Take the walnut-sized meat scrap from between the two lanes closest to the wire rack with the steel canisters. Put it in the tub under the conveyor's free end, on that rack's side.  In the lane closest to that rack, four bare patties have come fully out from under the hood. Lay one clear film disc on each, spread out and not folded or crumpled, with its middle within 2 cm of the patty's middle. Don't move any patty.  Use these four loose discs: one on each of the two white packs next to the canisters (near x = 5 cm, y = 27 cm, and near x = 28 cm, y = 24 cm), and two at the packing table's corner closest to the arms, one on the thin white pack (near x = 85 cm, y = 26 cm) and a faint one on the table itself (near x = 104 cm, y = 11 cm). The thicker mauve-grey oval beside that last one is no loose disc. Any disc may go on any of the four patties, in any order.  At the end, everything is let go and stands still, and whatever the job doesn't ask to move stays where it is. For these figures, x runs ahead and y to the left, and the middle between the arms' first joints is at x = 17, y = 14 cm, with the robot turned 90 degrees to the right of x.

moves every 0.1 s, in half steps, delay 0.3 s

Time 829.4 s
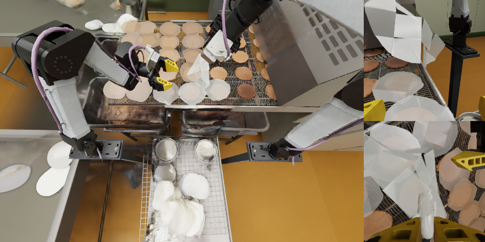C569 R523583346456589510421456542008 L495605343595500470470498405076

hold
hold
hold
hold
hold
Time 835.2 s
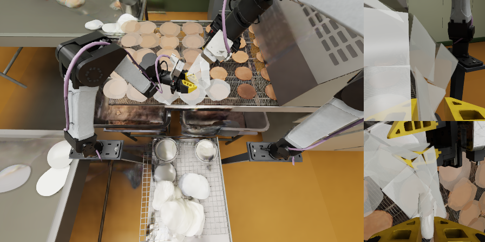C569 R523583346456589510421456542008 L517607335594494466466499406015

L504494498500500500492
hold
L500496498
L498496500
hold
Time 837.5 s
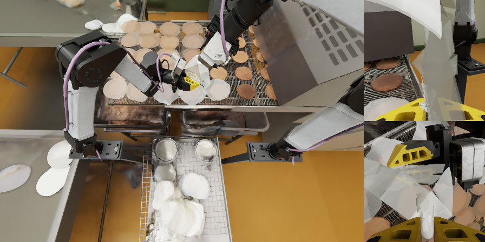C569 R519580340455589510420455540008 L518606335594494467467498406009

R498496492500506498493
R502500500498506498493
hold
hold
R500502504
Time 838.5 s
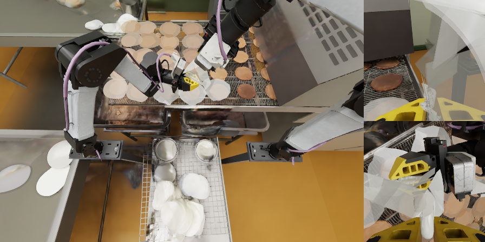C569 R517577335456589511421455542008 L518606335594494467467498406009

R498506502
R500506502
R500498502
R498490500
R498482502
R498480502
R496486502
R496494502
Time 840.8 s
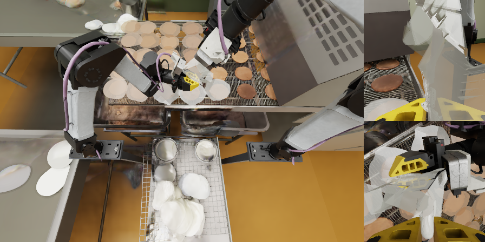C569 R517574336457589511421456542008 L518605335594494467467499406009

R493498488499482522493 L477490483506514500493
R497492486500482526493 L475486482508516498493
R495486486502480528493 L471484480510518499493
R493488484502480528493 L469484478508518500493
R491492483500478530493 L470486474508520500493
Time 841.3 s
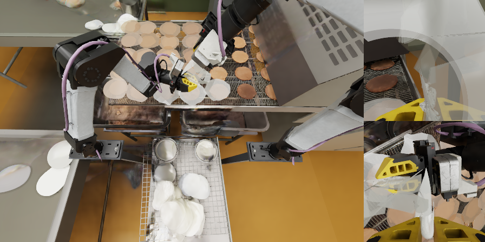C569 R513576336448585509423449538008 L516605333593494463463500407009

R491494481500478530493 L470488472508522500493
R491494477498476532493 L470490468506522502493
R490492473498476534493 L470490464504522504493
R492490469496476536493 L475488458502520504493
R496490466496476536493 L479488457502518504493
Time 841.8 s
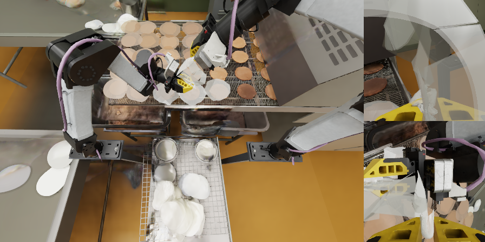C569 R509575335432573503430434529008 L511604330589495454454504411009

R500488462494474536493 L483486455498516504493
R502488460494472536493 L487484455498514504493
R504484460496472536493 L491482455496512504493
R504482460496472538493 L495478454494512504493
R508478462498472538493 L498476460494510504493
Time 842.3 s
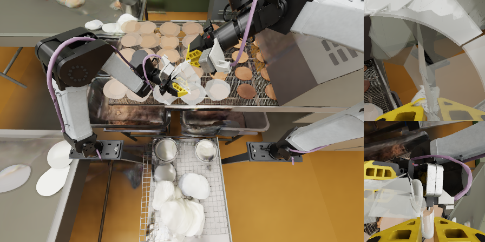C569 R505575332417556492444420520008 L507603323585497447447504415009

R512478465498472536493 L498476464492510505493
R514478467500474532493 L500476470494508506493
R516478467500474530493 L502478472494508504493
R518482469500476526493 L504482474498508502493
R520488471501478522493 L505488476496508504493
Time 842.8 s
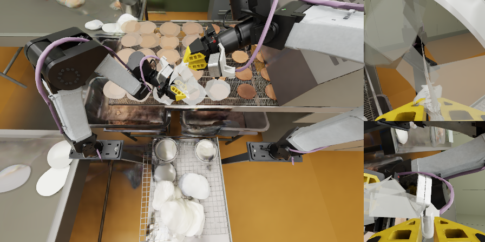C569 R503572327409534477463408512008 L505600318583497444444500417009

R519494481499486514493 L505492482496508504493
R517498487498492506493 L503494484498506502493
R516500495 L503496488
R514502497 L503496490
R514502499 L503496490
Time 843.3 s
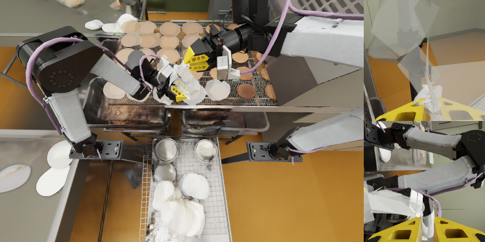C569 R503568322408520465477403506008 L506597315581497442442499419009

R514502501 L503496490
R512502499 L500496492
R508500498 L500496496
R504500498 L500496498
hold
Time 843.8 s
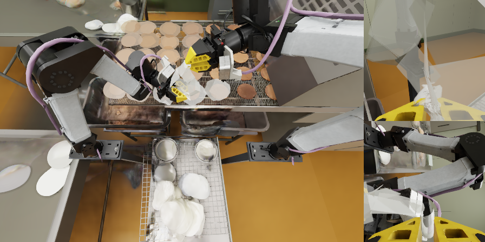C569 R504569322409519464477403507008 L506597314581497441441498419009

hold
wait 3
R501502510500500502493 L501498510498498500493
R501502520 L503498518496498502493
R500502530500500504493 L504502530492496505493
R498502536500498506493 L505508542490494507493
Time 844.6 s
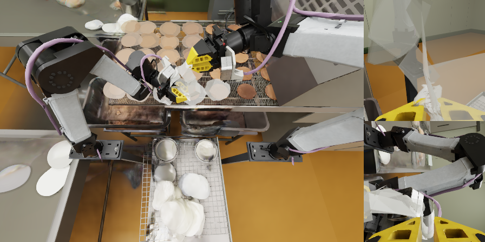C569 R505568322409519464478403506008 L506597313580497440440497420009

R495504544500496508493 L505514552489492509493
R495504548500496508493 L504520560487490511493
R497500550500496508493 L504520562487490509493
R497496548501494510493 L504520562487490509493
R497494548501494510493 L502522562485490511493
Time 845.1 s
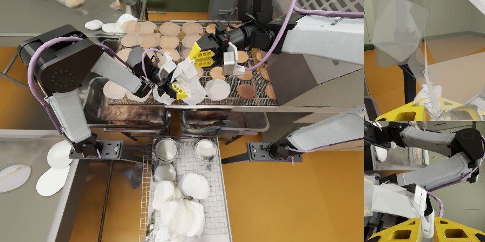C569 R507568327408516465481402507008 L506596317580498440440491421009

R499492546501494510493 L500522558485490511493
R500492540502494508493 L499524554487490509493
R500490536502494508493 L497526550487492509493
R498492526502494506493 L498526538490492507493
R495494516500494506493 L498526528490494505493
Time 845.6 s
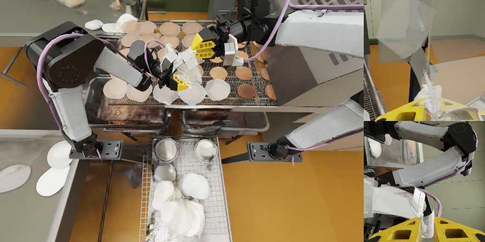C569 R508568336407511464485401507008 L507596326582498443444484419009

R493494510502494504493 L499524522494496504493
R494496508 L499526522492496505493
R493498510 L499526520492496505493
R491496509 L497524520494496504493
R494498506 L497522514496496504493
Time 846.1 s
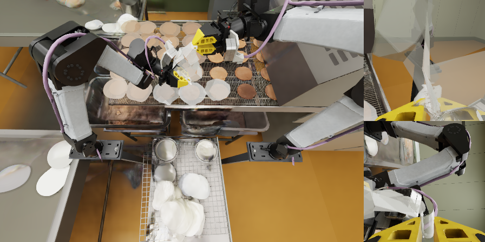C569 R509568339407509463487401506008 L507596329583498445445481418009

R496494502 L500514508496498504493
R498490500 L500506502
R500488498
R500488496
R500490496
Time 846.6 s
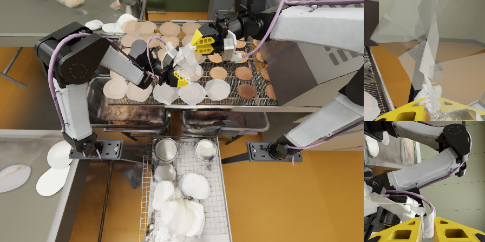C569 R508569340408509463487401507008 L507599331584498446447476418009

R500492496 L498502496
R500492496 L498502496
R500494498 L498502496
R500494498 L498502496
R500494498 L498502496
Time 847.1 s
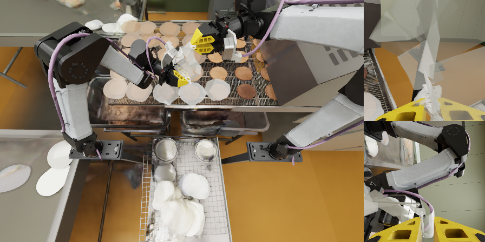C569 R508568340408509462488401507008 L507599332585498447448478417009

R500494498 L498502496
R500494498 L498502496
R500494498 L498502496
R500494498 L498502498
R500496498 L498502496
R500496498 L498502496
R500496498 L498502496
L498502496
L498502496
L498502496
L498502496
L498502496
L498502496
R500494500 L498504496
R500492500 L498506496
R500490500 L498508496
R500490502 L496510494
R502488502 L496512494
R502486502 L497514492
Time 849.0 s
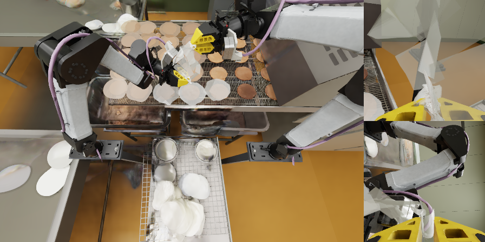C569 R508568340408509462488401507008 L507599332585498447448478417009

R500488502 L497516492
R500490502 L497516492
R502490502 L495516492
R502490502 L495516492
R500490502 L497516492
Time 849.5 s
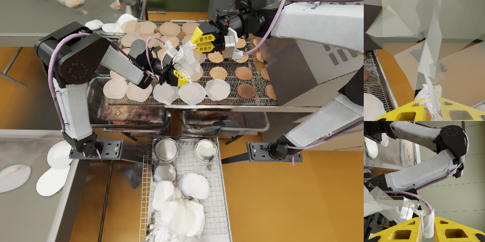C569 R508567340408509462487401508008 L507598332585497448449479417009

R500492502 L497518492496504504493
R502494502 L495518490496504504493
R502496502 L495520492494504506493
L497524492492504507493
L497524490494506508493
L495524490494506508493
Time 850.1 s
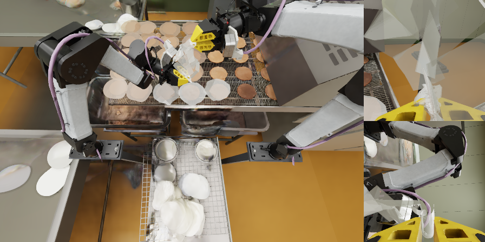C569 R508566340408509462488401506008 L507597332586497449449482416009

L495522490494506508493
L495522488496506506493
L495522488496506506493
L495522488494506506493
L495522488494506506493
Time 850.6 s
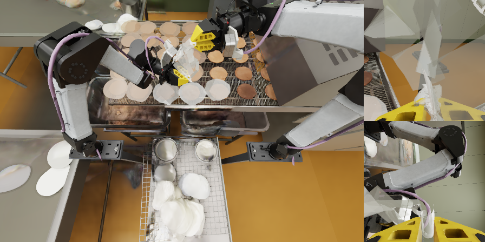C569 R508566340408509462488401506008 L507597333586497449449482416009

L495524488492506507493
R500504502 L495528490491506509493
R500504502 L495528490491506509493
R500504502 L495526490494506508493
L495524488494506506493
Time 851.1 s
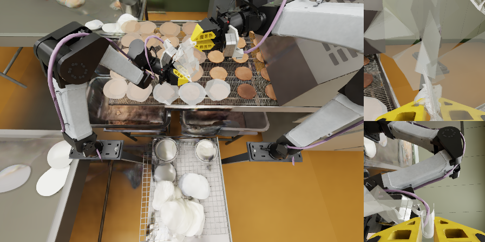C569 R508566340408509462488401506008 L507597333586496449449483416009

L495524488494506508493
L495528488491506509493
R500504502 L495526488494506508493
L493524488496506506493
L493524488494506506493
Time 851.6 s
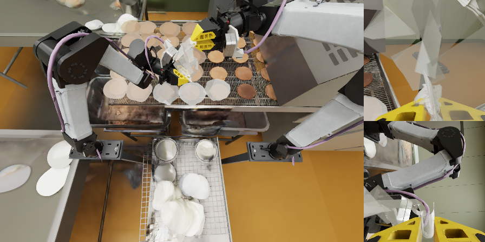C569 R508566340408509462488401506008 L507597333586497449450482416009

L493524486494506506493
L495526488492506507493
R500504500 L495528490491506509493
R500504500 L495526490492506507493
R500504500 L495524488496506506493
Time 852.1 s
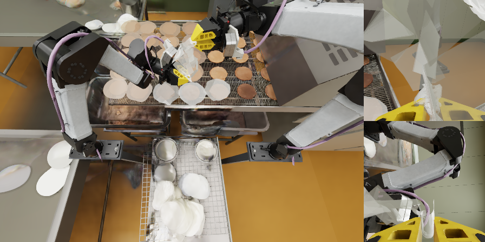C569 R508565340408508461489401506008 L507597333586497449449483416009

L495524488494506506493
L495522490494506506493
L497524490494506508493
L497524490492504507493
L497522490496504506493
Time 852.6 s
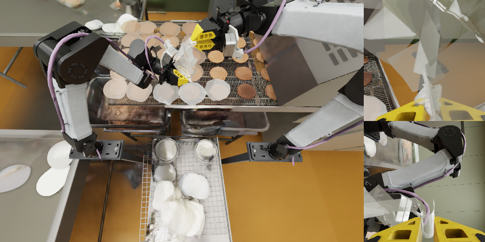C569 R508566341408509462488401506008 L507597332586497449449483416009

L495520488498506506493
L495520488498506504493
R500500496 L493518486500506502493
L493522486496506504493
L495522488494506506493
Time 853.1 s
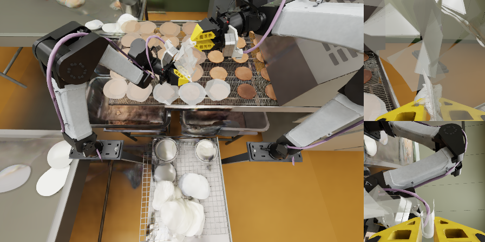C569 R508566341408509463488401506008 L508598333586497449450479416009

L497524490492504507493
L497524490492504507493
L497522490494504506493
L495520490496504506493
L495522490494504506493
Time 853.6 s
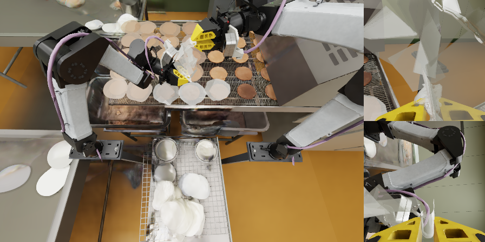C569 R508566340408509462488401506008 L507597332586497449449482416009

L495518490498504504493
L495518488496504504493
L495518490496504504493
L495518490496504506493
L497520490494504506493
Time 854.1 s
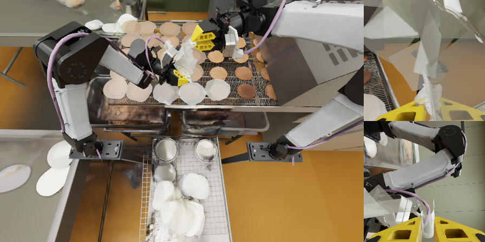C569 R508566340408509462488401507008 L507598333586497449449481416009

L497516490
R500496498 L497516490496504504493
L497518492496504504493
L497516492496504504493
L496516494496504504493
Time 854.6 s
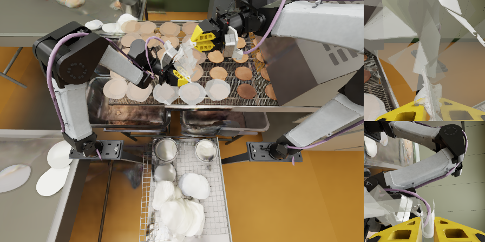C569 R508567341408509462488401507008 L507598332586497448449480416009

L496516494496504506493
L498516492496504506493
L497514492
R500496498 L497512490
R500496498 L497512490
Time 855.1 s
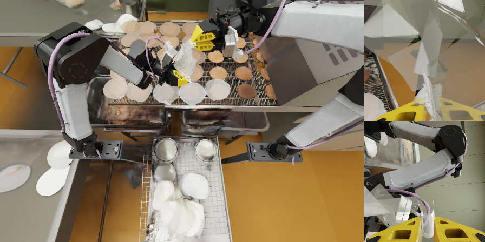C569 R508567341408509462487401507008 L507598332586497448449479416009

R500496498 L497512492
R500496498 L495512492
R500496498 L495512492
R500496498 L497512490496504502493
R500502498 L497508490496504502493
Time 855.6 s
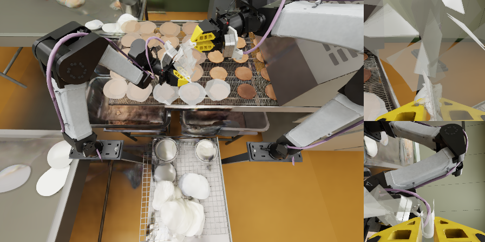C569 R508567341408509462487401507008 L507599333586498449449480416009

R500508498 L498508494492504505493
R498514498 L500504498492504507493
R498520496 L500500498494504506493
R498520496 L500500498498504504521
R498516496494502498493 L500498496500504502521
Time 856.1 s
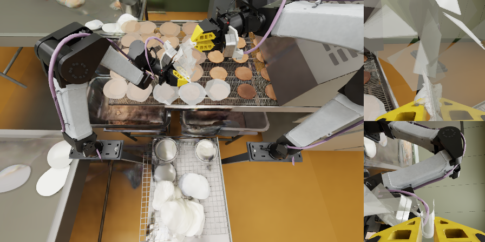C569 R508566340408508462489401506008 L507598332585497448449481416009

R498518496494502496493 L500494496502502498515
R496542506483508487493 L506480504508496493500
R491564515481510483493 L507476508506494492500
R489568519481512483493 L509476511506492492500
R489564521485512485493 L509474511509492491508
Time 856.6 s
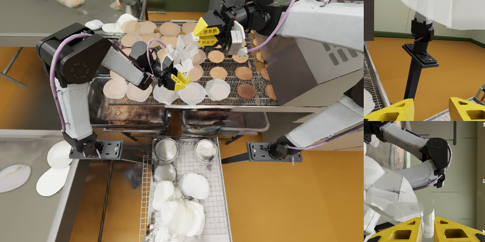C569 R509560338409504458496400498008 L506601330583499444446473420028

R487556521489512485493 L509476513506492492508
R489542519493510490493 L507478510506494492500
R493524514498508494493 L505478508506496494500
R498508506 L504482504
L502484504
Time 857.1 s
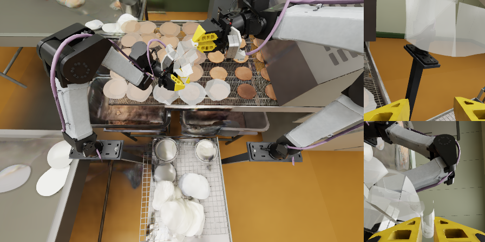C569 R509567339408507461489401507008 L506601331584498446447475419036

R519498483504510496493 L487484515504492496500
R538494468506522492493 L472492528500486500500
R551482459513530491493 L464496530500482500500
R554464465519534491493 L460502528498478502500
R547476491515538489493 L467506512498478502500
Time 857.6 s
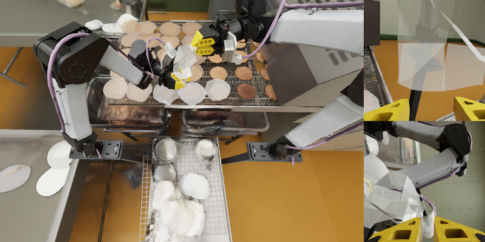C569 R510572338407511466485402510008 L506598333585498448449477417036

R535502510509540485493 L474506504502478500500
R526522534501540478493 L482502499510476497500
R521528545498542474493 L488500497516472497500
R523526550496542472493 L496500496524462497500
R525520550496542472493 L504498496534456498500
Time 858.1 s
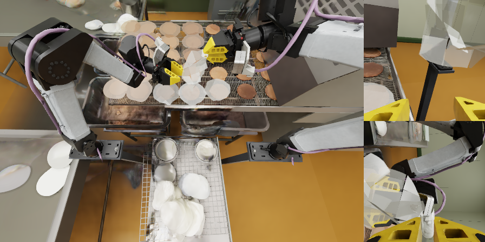C569 R517570333403520484479402505008 L501596336591498459460477411036

R527508546496540470493 L512500503534448500500
R529498546498540468493 L515504511532444504500
R531480544500538466493 L523508517520440507500
R533474542500538466493 L527510522511436509500
R538462538502536464493 L533510512503432508500
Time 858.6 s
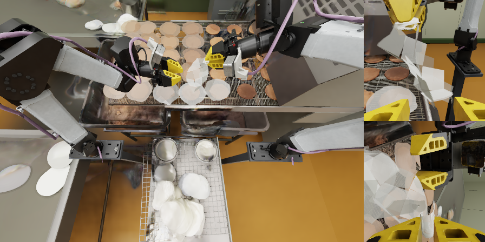C569 R522582339410543503459412524008 L501592335599501483483492402036

R540458535502534460493 L534512506497426510500
R542444527504532460493 L526510498494420506500
R543434523507532458493 L514506497494414504500
R529444522510522473493 L495516510492432503500
R513458523513514489493 L480526527492452505500
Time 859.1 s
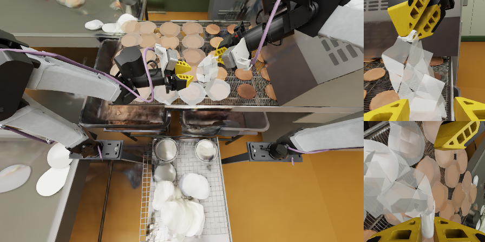C569 R531581343429569516442430542008 L511588332598503519519501402036

R503478514508506497493 L474534530492470507500
R500482506 L481536515492484507500
R496478504 L486534503492492507500
R494476502506500502493 L488534499492498507500
R494478500506500504493 L494526498494500506500
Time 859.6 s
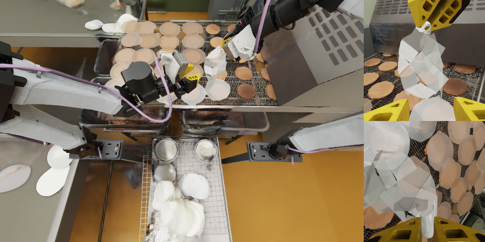C569 R536577346444579524436440548008 L513585332587501550550502413036

R496486498 L498514496
R498488500 L500508496
R498488500 L500506496
R498490498 L500504498
R500494498
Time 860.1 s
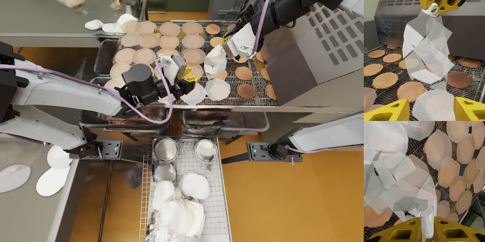C569 R535575346444579526437439548008 L511589333586505551551500414036

R500494498
R500494498
R500496498
hold
hold
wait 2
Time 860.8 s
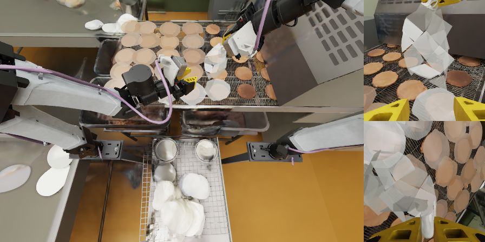C569 R535574346443578527437438547008 L511590333586506551551500414036

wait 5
L502488506500508504500
L503478512499514510500
L507450522503520510500
L516412529508526506500
L526398530512532505495
L532400526512536507495
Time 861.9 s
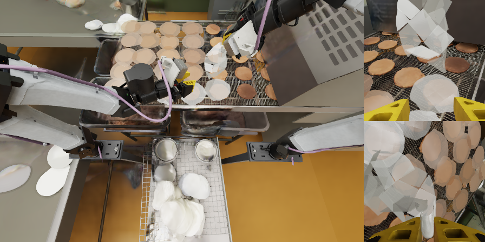C569 R535574346443577527437438547008 L510594333587519546547500412036

L543414523512534507494
L549422521512534505500
L559442522512530507500
L561468524507526508500
L557478522507522508495
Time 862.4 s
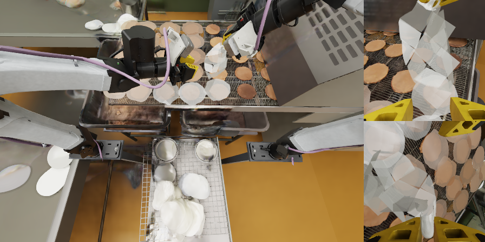C569 R535574346443578527437438547008 L514583339591528532532502405029

L551478521508520504495
L535476518508512500500
L523480515508508498500
L513484513506504496500
L511486515506502496500
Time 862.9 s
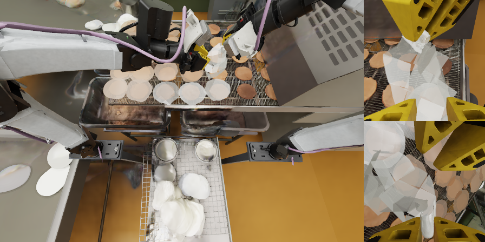C569 R535574346443578526437438547008 L523580341592535518518504402024

L511488515506500496500
L511488517506500496500
L507488514
L505488510
L502490506
